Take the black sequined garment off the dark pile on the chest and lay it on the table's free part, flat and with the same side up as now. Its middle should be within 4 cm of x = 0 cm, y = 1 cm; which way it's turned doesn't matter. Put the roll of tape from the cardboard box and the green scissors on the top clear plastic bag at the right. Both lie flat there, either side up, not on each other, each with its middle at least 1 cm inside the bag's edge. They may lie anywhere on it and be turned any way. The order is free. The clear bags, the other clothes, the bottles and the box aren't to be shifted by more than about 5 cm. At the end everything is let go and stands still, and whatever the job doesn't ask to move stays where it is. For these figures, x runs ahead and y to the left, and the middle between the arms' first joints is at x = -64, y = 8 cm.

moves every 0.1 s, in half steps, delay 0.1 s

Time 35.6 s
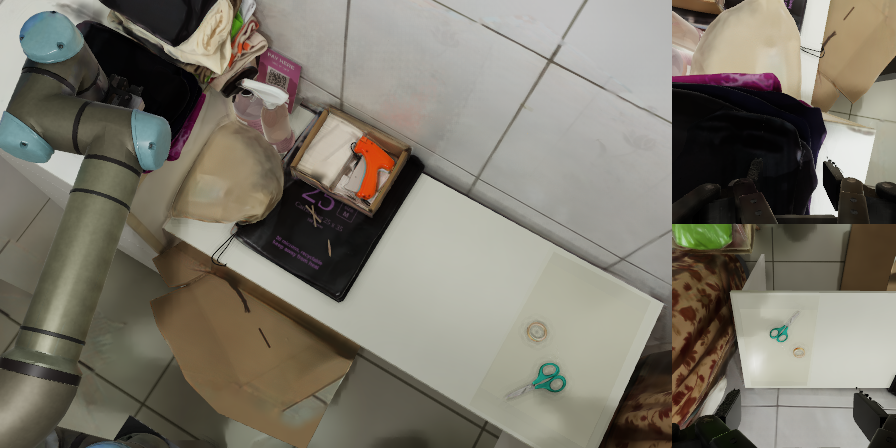C572 R579758243525588541414501550088 L402783382500600500465500406052

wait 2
L500500500
L500502500
L500506500
L500506500
L500506500
L500504500
L500506500
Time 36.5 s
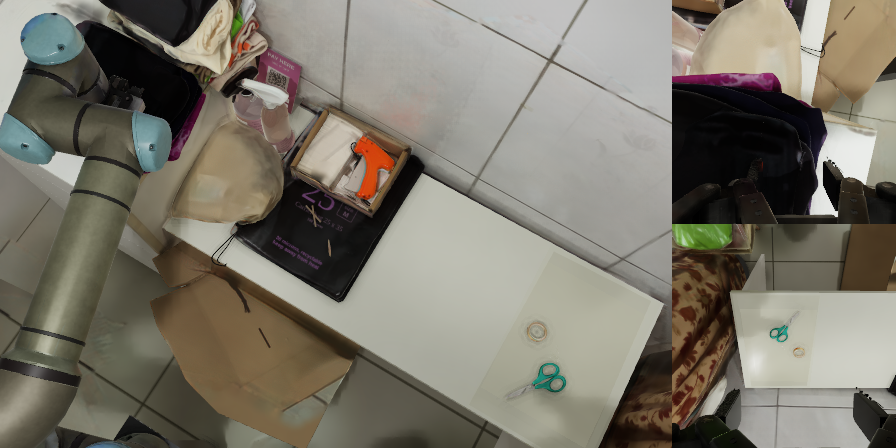C572 R579758243525588541414501550088 L402784382500600500465500406052

L500506500
L500504500
L500504500
L500504500
L500506500
L500500500
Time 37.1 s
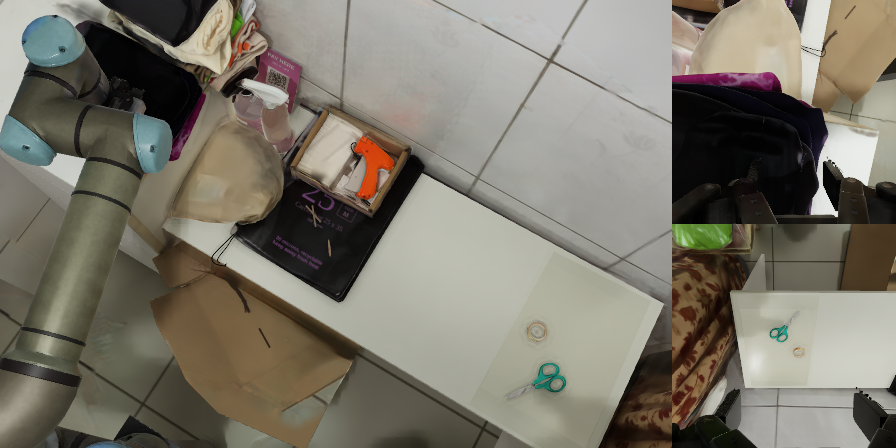C572 R579758243525588541414501550088 L402786382500600500465500406052

hold
hold
hold
hold
L500502500500500500460
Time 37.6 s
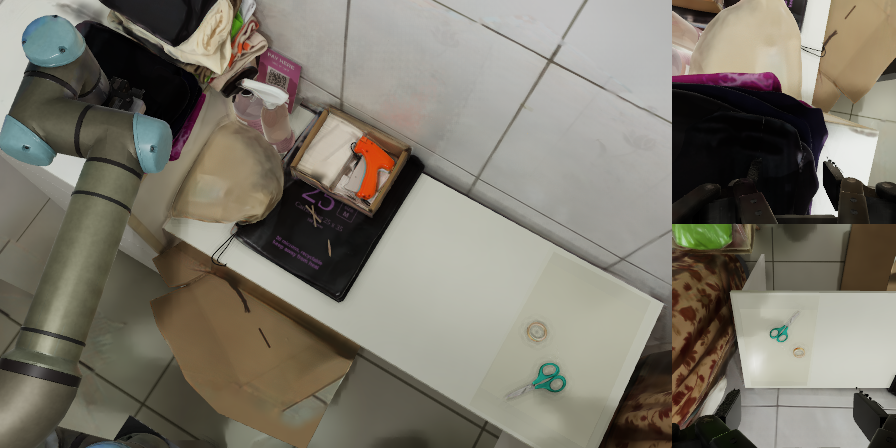C572 R579758243525588541414501550088 L402785382500600500465500406052

L500504500500500500460
L500504500500500500460
L500502500500500500465
L500502500500500500480
L500502500500500500490
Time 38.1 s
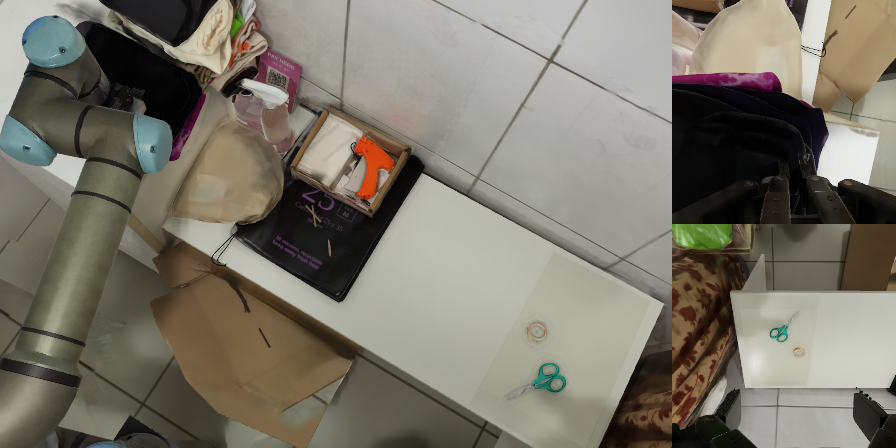C572 R579758243525588541414501550088 L402785382500600500465500406010

L500502500500500500490
L500500500500500500490
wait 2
L500472500
L498444501
L488408511508500494490
L476396519516500492490
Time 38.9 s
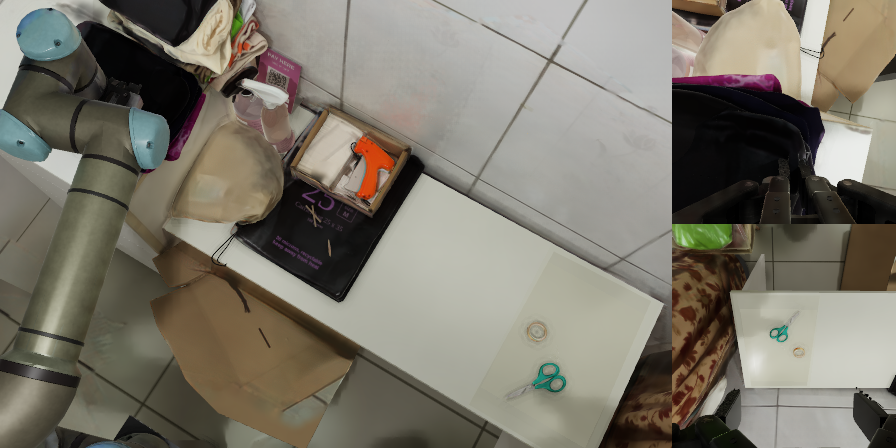C572 R579758243525588541414501550088 L402777383501600501465501406009

L468384524521500488490
L466382525523500487490
L465380526522500485490
L465380526523500487490
L471392522520496487490
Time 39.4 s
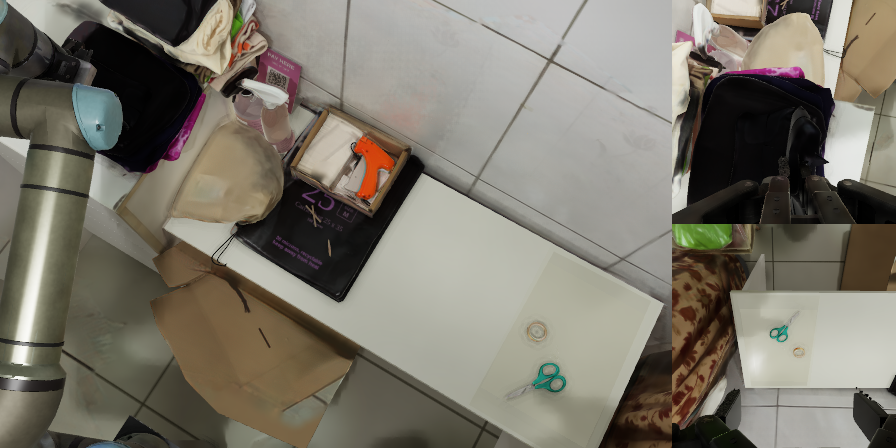C572 R579758243525588541414501550088 L394750389511598519466521408009

L478410517517492489490
L487434509509486489490
L493450504503482491490
L498462501500478490490
L500462500500478490490
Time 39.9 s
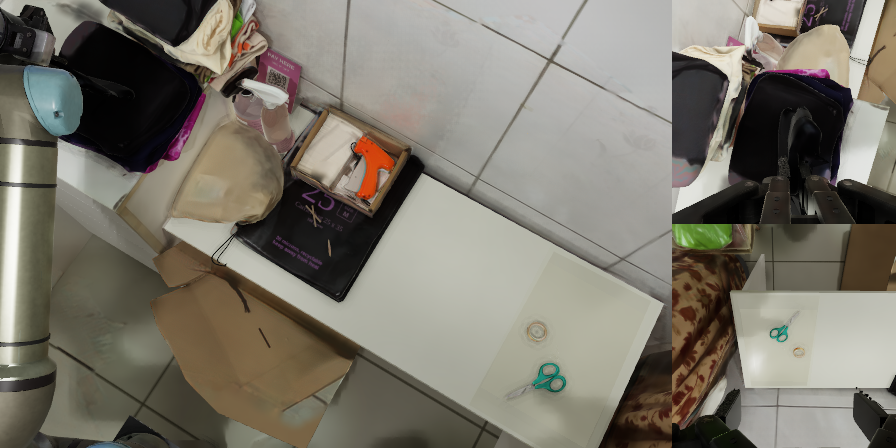C572 R579758243525588541414501550088 L391735391516595527479530407009

L500462500500478490490
L498460501500478490490
L500462500500478490490
L501462497502476489490
L504462485499474488490
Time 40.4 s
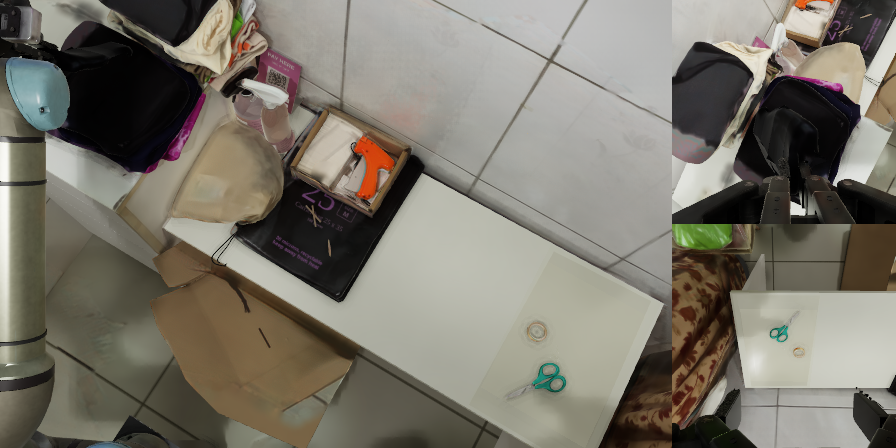C572 R579758243525588541414501550088 L392726391519593531498532405009

L508458476496470491490
L511458463493470490491
L515462461493468490491
L515464458495470489491
L515462458493470490491
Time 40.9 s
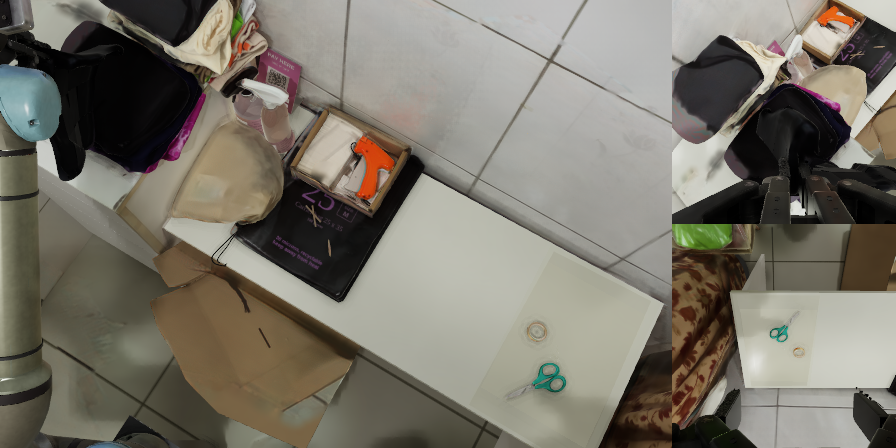C572 R579758243525588541414501550088 L395717383519593531526526407009

L514464459493470490491
L514462459493468490491
L514464459493468490490
L514462457493470490490
L508476473497482495490
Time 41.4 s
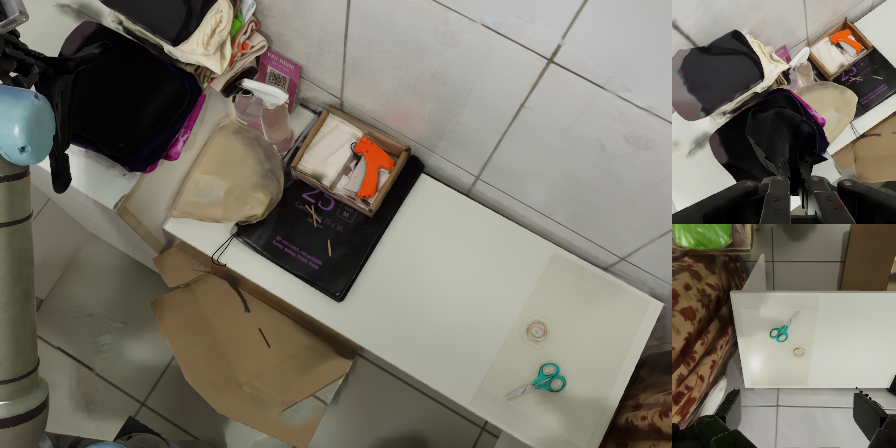C572 R579758243525588541414501550088 L397711375518594530548518414009

L504488488499492498490
hold
hold
hold
hold
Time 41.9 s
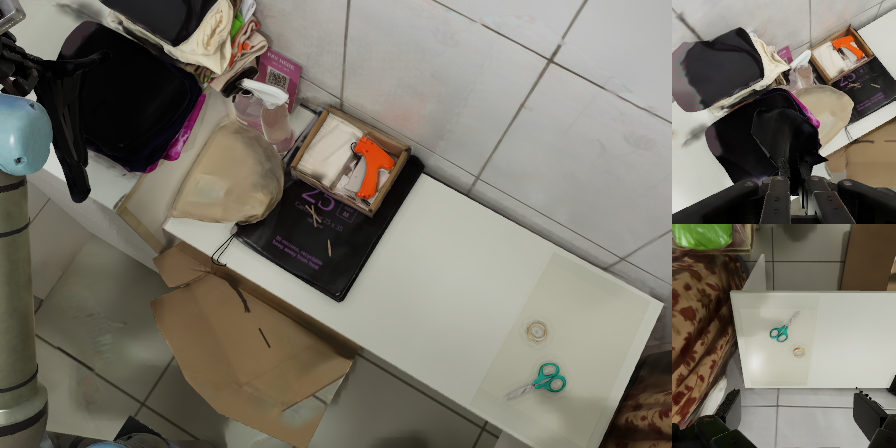C572 R579758243525588541414501550088 L398709373518594530551518416009

hold
L504502499
L516508502499498498490
L534518504498496497490
L551526504494492495490
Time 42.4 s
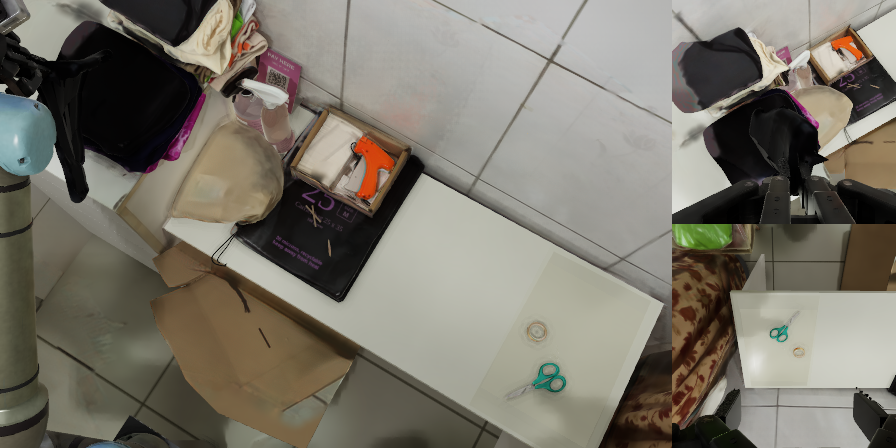C572 R579758243525588541414501550088 L401711373518594530552516416009

L569536502491490494490
L584546499489488495490
L599558496489488495490
L611564490487484495490
L621572483486482493490
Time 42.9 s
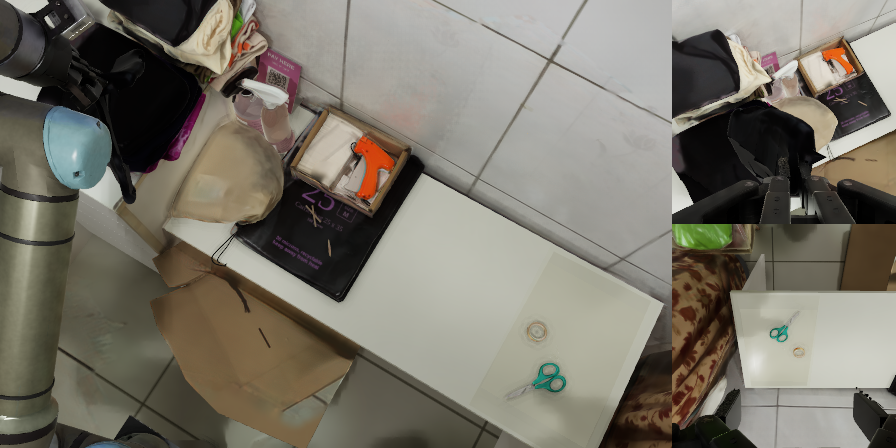C572 R579758243525588541414501550088 L423724373520595522562505421009

L631578472484480494490
L636586461483480497490
L639590449482478498490
L639596437483478500490
L635600425484476501490
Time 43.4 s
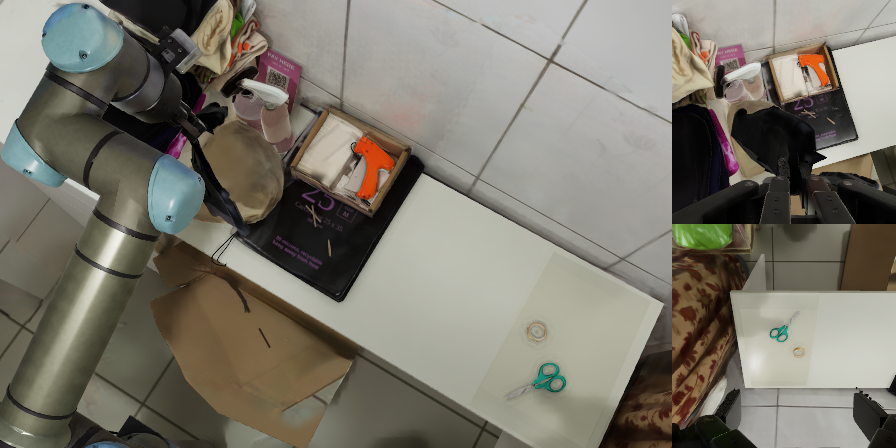C572 R579758243525588541414501550088 L455745362519597512574494433009

L630606414485476503490
L623608404485474503490
L614608394486476505490
L602608387487476506490
L589608382490476507490
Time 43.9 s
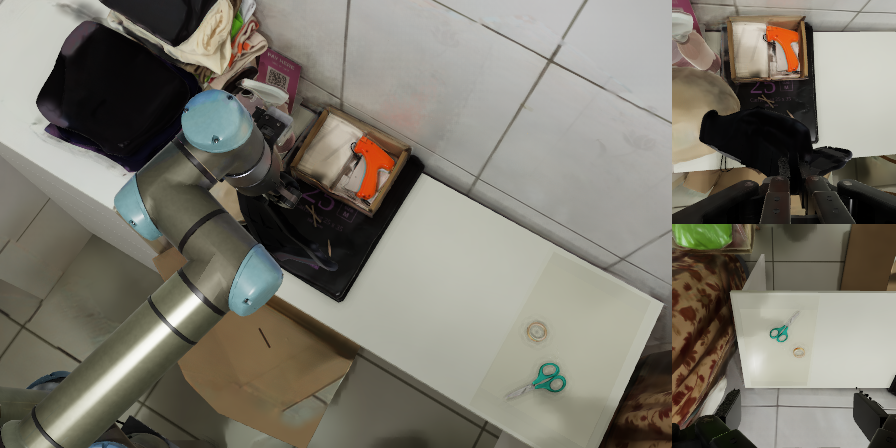C572 R579758243525588541414501550088 L482771339513599504586490450009

L576606381490474507490
L563602380491476508490
L550596381494478509490
L537592388497478509490
L527586394497480507490
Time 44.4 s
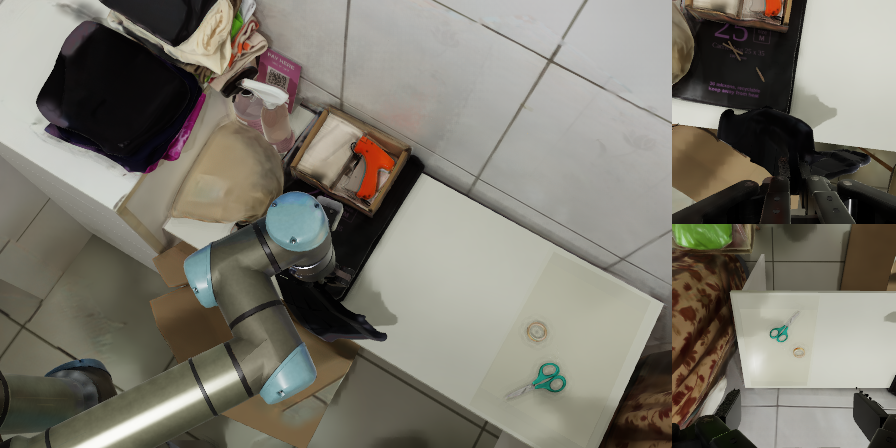C572 R579758243525588541414501550088 L494792314507600500594494466009

L517578404497482507490
L510570411499484506490
L504560425500484507490
L501552437501488504490
L498540451501490504490
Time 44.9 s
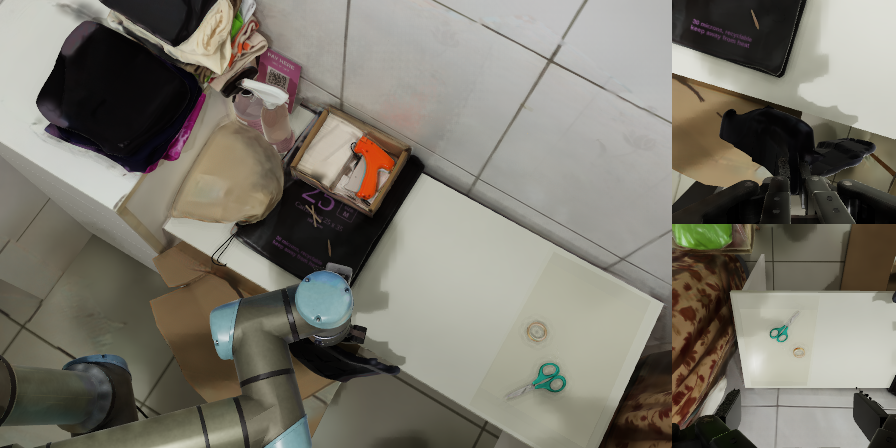C572 R579758243525588541414501550088 L497809293501600500598499479009

L497530463501494502490
L498516479
L499508491
hold
hold
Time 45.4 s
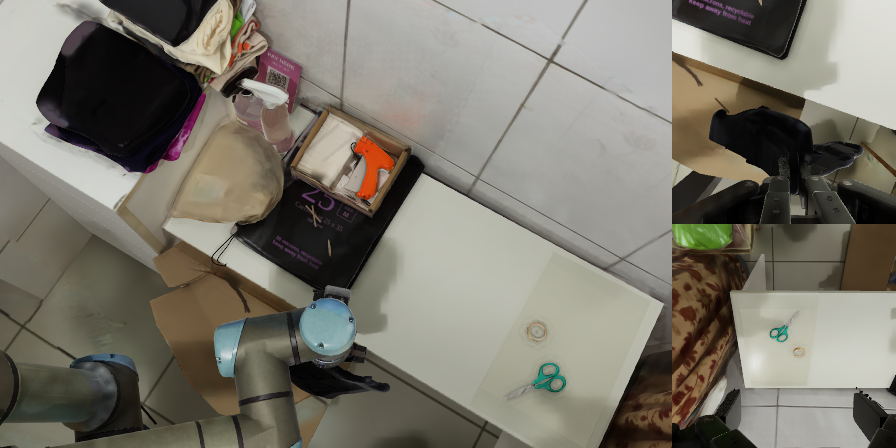C572 R579758243525588541414501550088 L496812290500600500598500481009

hold
hold
hold
hold
L508498504500498500490
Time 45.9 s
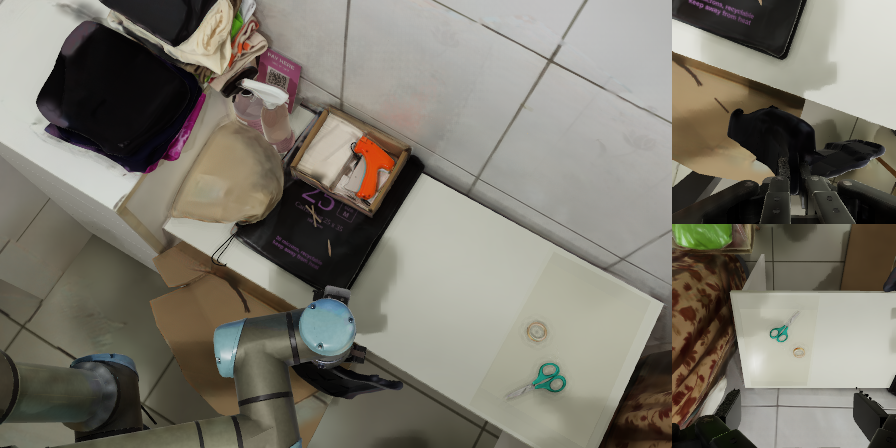C572 R579758243525588541414501550088 L496812290500600500598500481009

L528494513
L561490526
L593490541498498501490
L620496556
L642506570498496501490
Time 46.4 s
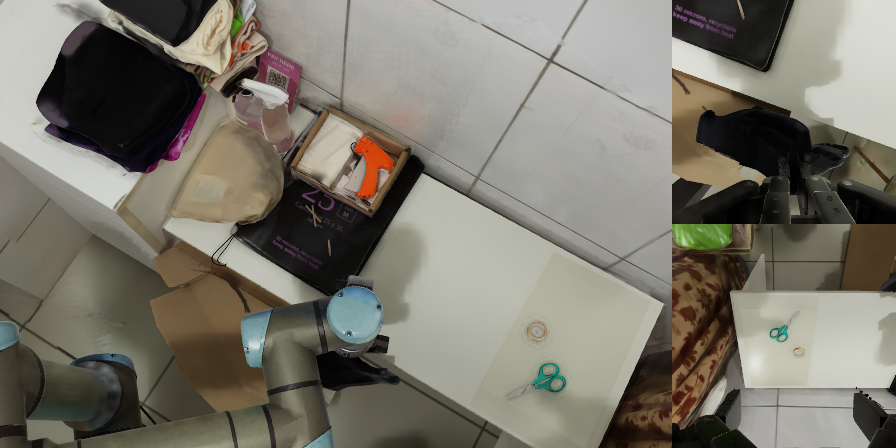C572 R579758243525588541414501550088 L515810298500600500599500483009

L657520582501496502490
L667538592501494502490
L666558602
L661580608498496501490
L650596614498496501490
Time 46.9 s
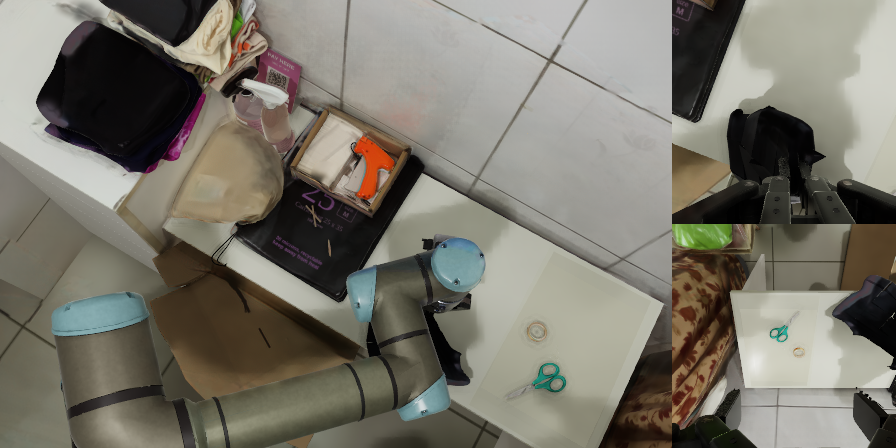C572 R579758243525588541414501550088 L549819318500600500599500486009

L634612612500494500490
L616620607
L595622597500496500490
L576614586
L553600571
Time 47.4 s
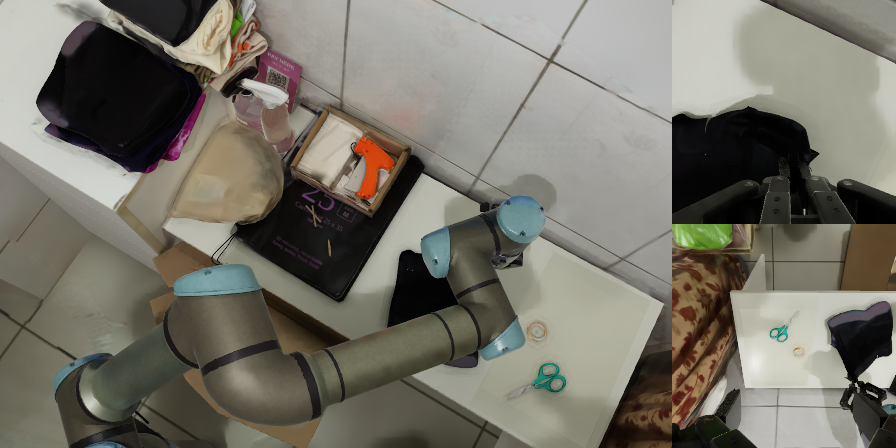C572 R579758243525588541414501550088 L576845341500600500599500489009

L536580553498498501490
L519552531
L507524514
L499508503
L498504501
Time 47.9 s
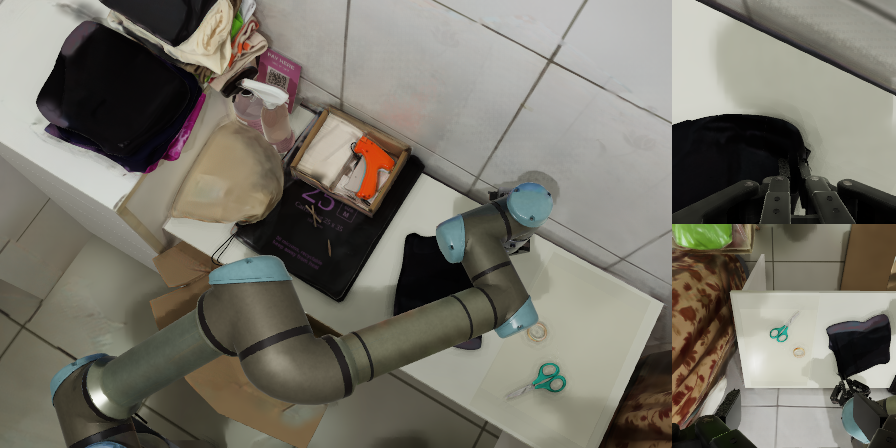C572 R579758243525588541414501550088 L581855348500600500600500490009

L498504501
hold
hold
L498504501
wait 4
L500500500500500500540
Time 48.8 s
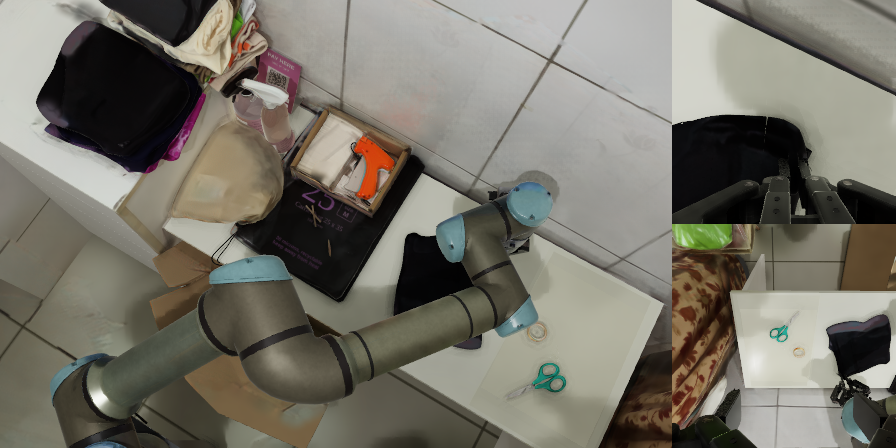C572 R579758243525588541414501550088 L581855348500600499600500490009

L500498500500500500540
L500498500500500500540
L500496500500500500528
L498470501500500500516
L497442499
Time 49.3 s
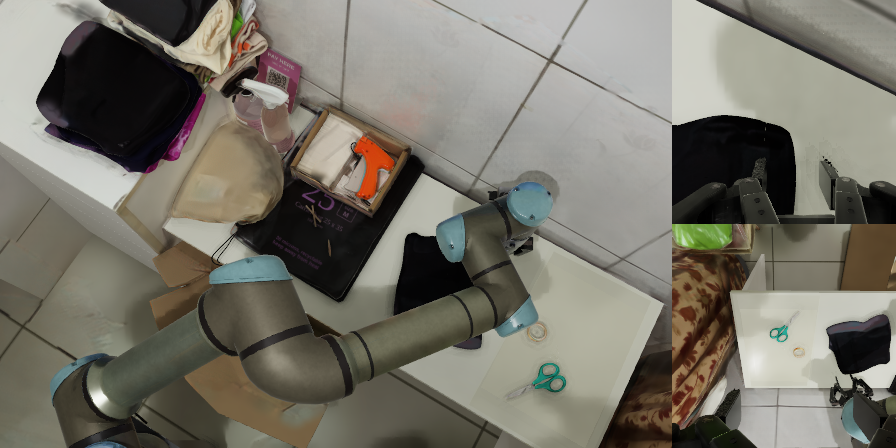C572 R579758243525588541414501550088 L580855348500600499600500490049

L475416502502496499500
L452412504502494499500
L421416508502490499500
L409420509500488500500
L403420510500486500500
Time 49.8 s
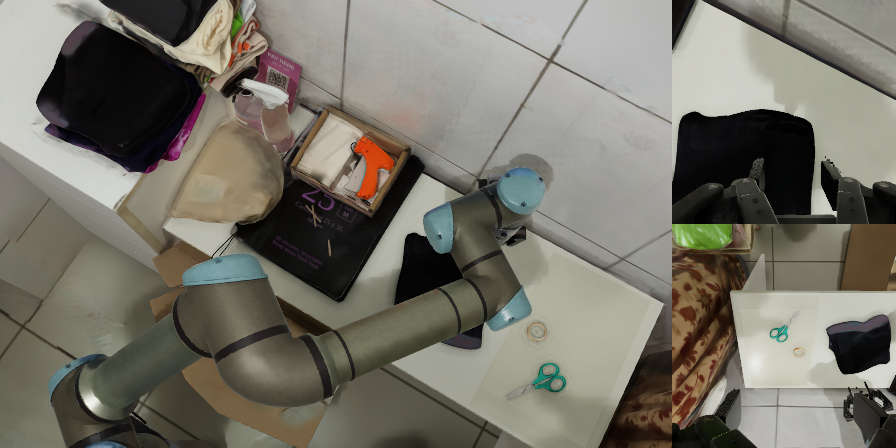C572 R579758243525588541414501550088 L568837349500600500600500496049

L403420510500486500500
L402422509502488499500
L402422509502488499500
L402420509502488499500
L402420509500486500500
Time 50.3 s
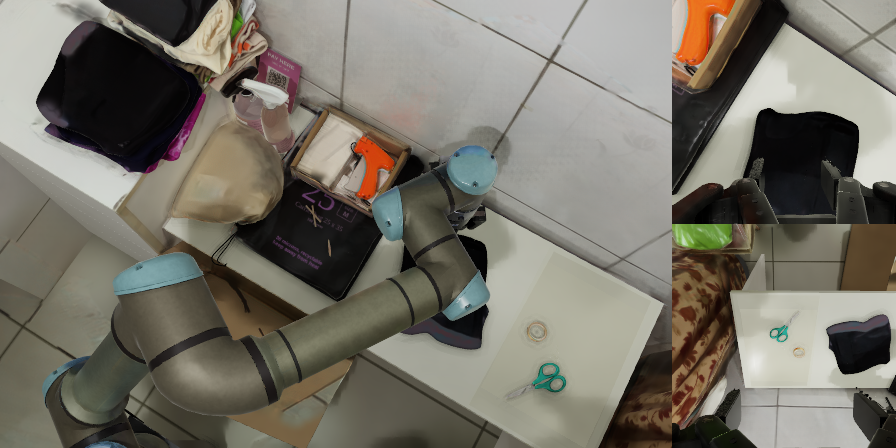C572 R579758243525588541414501550088 L546819351500600500600500506049

L400422510500488500500
L402422509500488500500
L402424509500488500500
L402422509500486500500
L400422510500486500500
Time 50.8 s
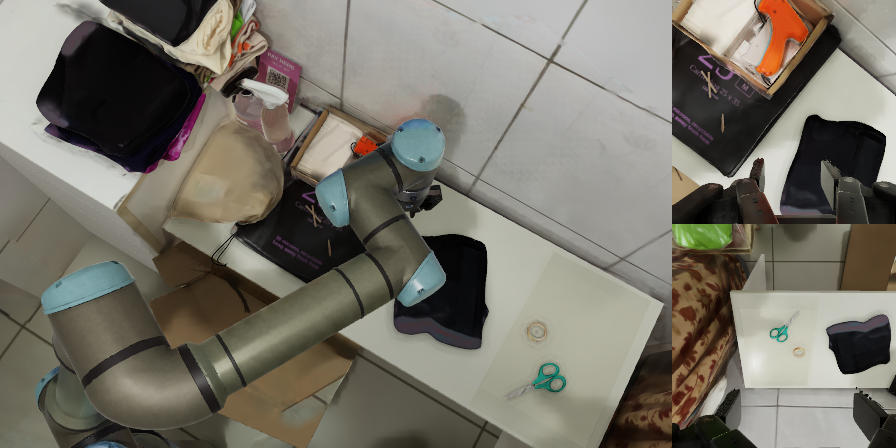C572 R579758243525588541414501550088 L523802354500600500599501516049

L401422507500488500500
L401424507502488499500
L402424509502488499500
L437450507500492500500
L474478501
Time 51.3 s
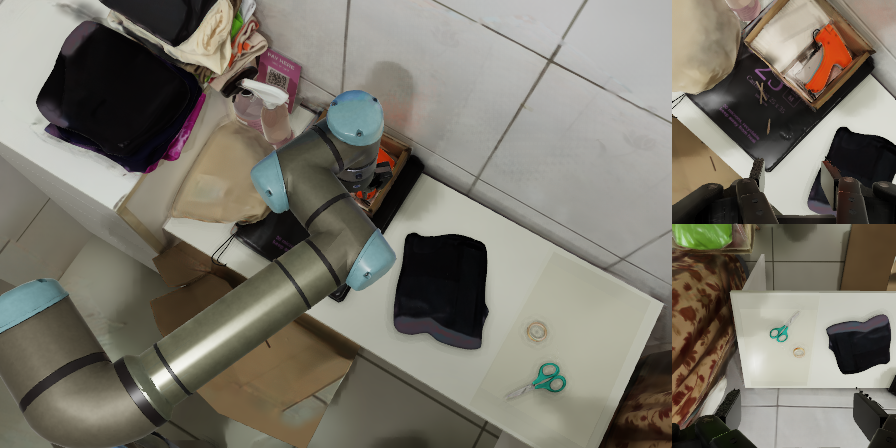C572 R579758243525588541414501550088 L502786356500600500597500525049

hold
hold
hold
hold
hold
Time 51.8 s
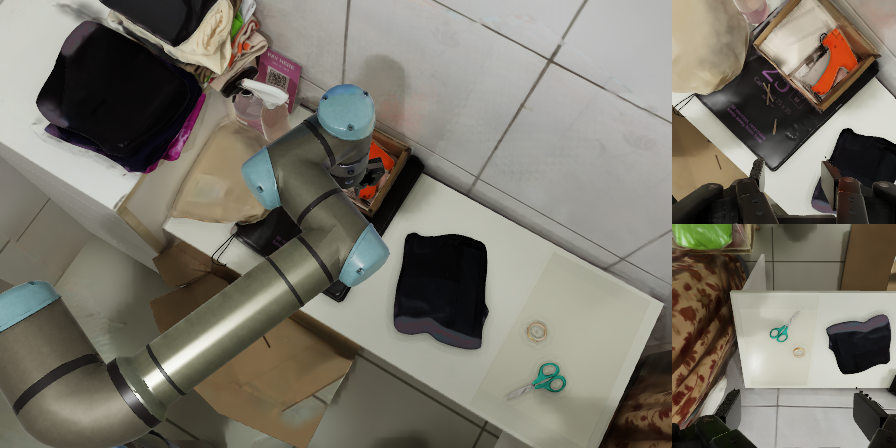C572 R579758243525588541414501550088 L502785356499600500597501525049

hold
hold
hold
hold
hold
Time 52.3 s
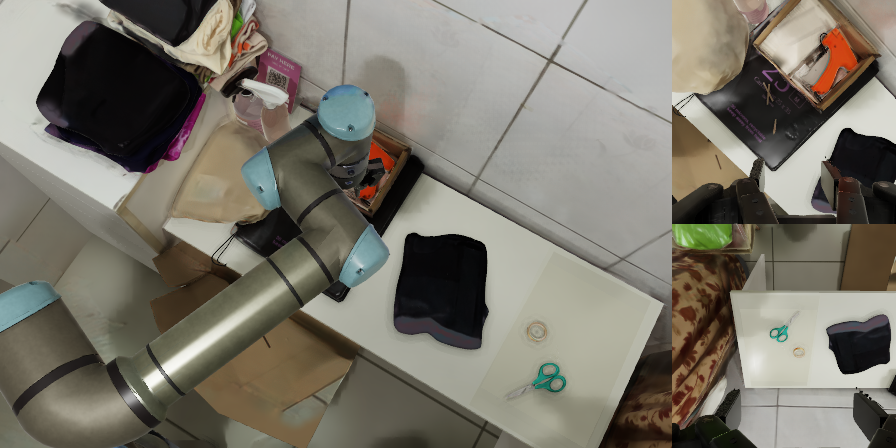C572 R579758243525588541414501550088 L502785355500600500597500525049

hold
hold
hold
hold
hold
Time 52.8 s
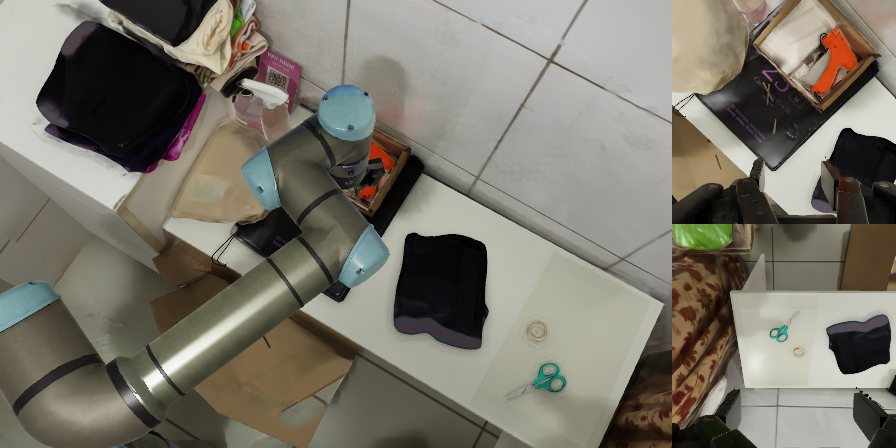C572 R579758243525588541414501550088 L502785355500600500597500525049

done
